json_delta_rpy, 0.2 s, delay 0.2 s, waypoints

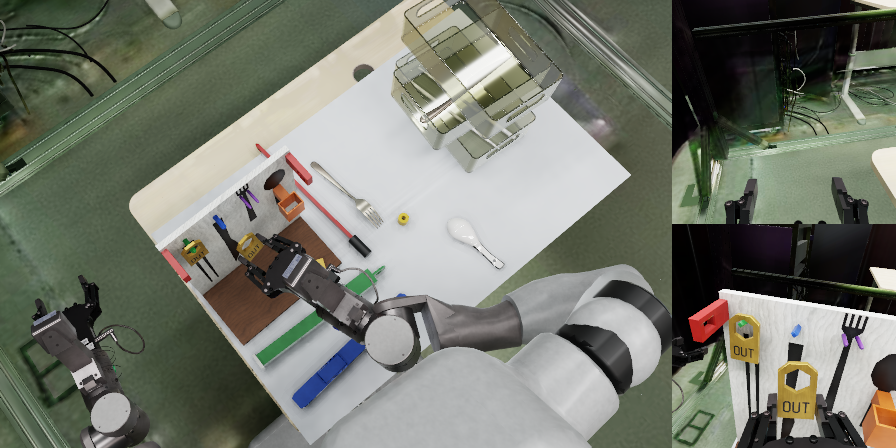R 389 -40 250, 94 25 -23, 27 -96 6, 34. L 577 246 120, 95 -13 -27, -14 -99 -3, 70. Camera 109 34 1206, 23 -20 -95, -64 -77 0

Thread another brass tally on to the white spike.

{"right": {"position": {"x": -11.8, "y": -25.5, "z": -35.5}, "rotation": {"roll": -8.5, "pitch": 12.6, "yaw": 8.5}, "grip": 0.00}}
